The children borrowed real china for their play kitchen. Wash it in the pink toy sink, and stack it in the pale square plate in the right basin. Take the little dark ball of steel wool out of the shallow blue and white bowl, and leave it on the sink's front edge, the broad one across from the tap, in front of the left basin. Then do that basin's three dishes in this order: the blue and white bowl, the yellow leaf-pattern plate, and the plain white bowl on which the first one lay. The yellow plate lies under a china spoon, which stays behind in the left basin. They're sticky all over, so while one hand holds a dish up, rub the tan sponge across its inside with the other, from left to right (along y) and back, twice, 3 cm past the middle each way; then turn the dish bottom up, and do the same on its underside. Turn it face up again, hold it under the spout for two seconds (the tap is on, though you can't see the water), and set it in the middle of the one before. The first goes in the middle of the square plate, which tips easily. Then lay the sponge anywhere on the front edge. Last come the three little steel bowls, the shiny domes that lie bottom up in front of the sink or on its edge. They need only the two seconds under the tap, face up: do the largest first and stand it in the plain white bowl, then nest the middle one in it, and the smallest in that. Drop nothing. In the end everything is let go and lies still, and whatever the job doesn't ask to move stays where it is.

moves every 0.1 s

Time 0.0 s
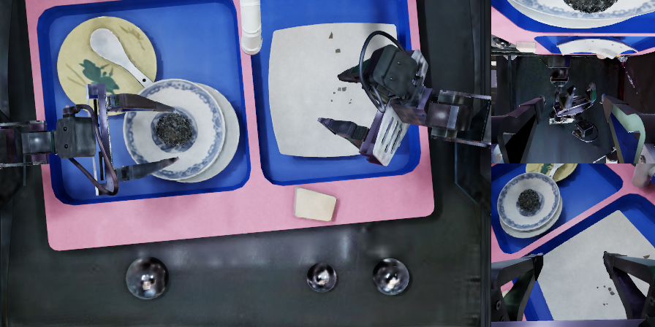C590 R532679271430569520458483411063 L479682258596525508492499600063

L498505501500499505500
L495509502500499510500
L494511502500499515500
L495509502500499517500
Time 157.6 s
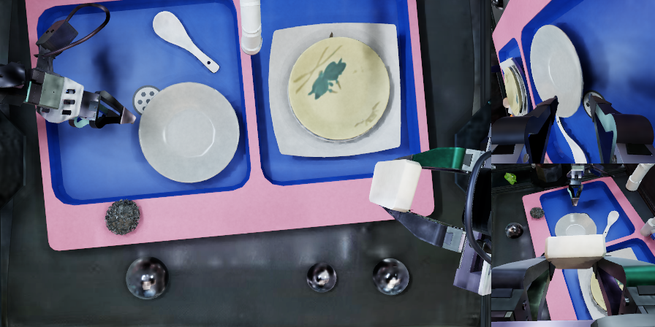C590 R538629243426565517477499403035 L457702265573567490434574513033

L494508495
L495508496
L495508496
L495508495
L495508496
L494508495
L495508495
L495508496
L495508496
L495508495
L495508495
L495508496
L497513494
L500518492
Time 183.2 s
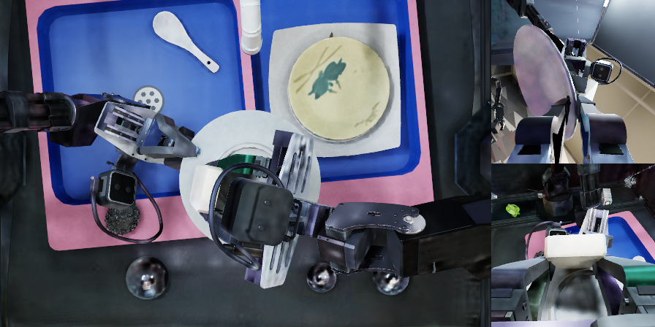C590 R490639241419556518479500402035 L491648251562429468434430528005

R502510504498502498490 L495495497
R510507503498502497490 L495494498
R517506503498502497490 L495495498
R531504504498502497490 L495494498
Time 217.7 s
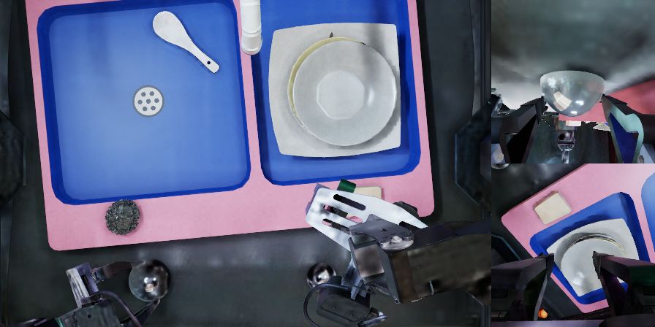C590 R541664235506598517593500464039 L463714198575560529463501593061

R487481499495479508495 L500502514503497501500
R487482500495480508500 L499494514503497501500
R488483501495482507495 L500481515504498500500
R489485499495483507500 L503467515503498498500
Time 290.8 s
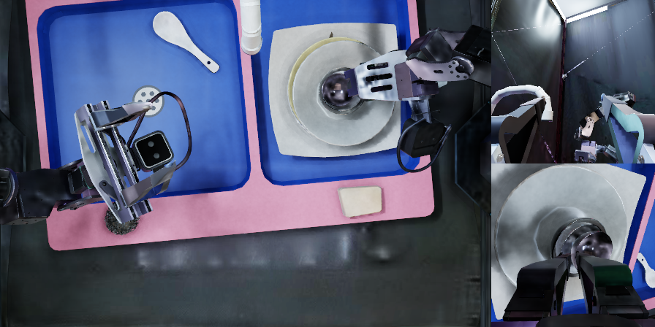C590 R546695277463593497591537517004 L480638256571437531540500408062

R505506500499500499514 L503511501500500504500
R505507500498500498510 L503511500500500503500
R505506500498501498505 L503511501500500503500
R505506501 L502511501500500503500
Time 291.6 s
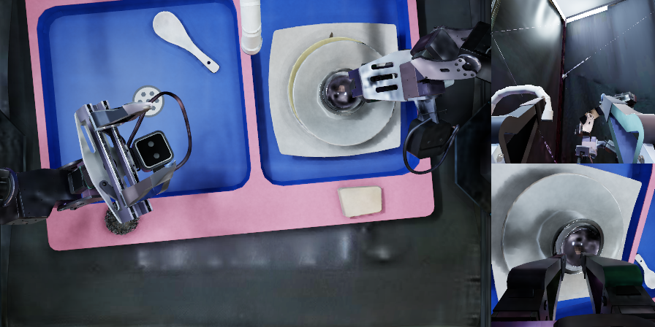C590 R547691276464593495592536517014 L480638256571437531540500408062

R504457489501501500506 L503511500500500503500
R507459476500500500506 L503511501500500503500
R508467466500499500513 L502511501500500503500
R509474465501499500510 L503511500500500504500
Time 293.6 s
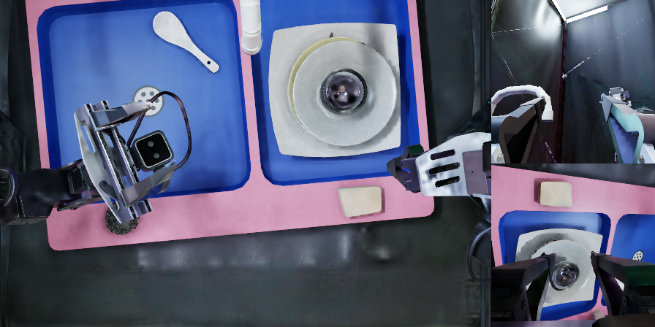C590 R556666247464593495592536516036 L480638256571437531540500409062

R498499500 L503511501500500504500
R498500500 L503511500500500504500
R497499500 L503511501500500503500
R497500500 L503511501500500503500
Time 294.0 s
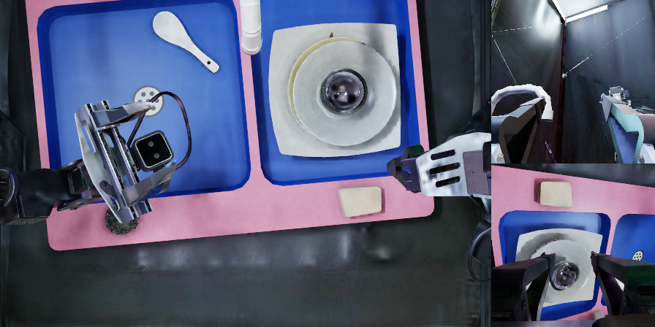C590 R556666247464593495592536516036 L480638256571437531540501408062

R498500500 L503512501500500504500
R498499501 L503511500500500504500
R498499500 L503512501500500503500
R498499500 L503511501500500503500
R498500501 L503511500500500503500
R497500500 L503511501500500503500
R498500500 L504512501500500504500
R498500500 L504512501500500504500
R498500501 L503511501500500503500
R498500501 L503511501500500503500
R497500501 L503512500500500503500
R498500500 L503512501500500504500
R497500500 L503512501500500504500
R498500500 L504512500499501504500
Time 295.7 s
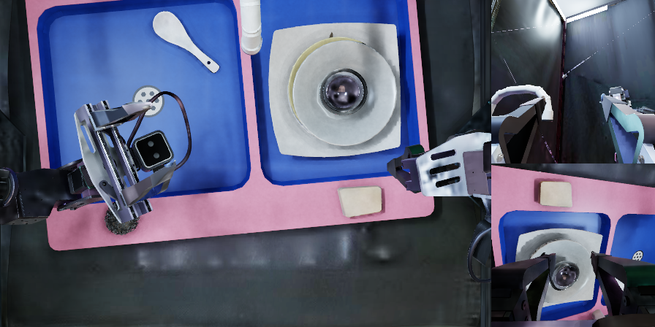C590 R556666247464593495592536516036 L480638256571437531540501409062

done
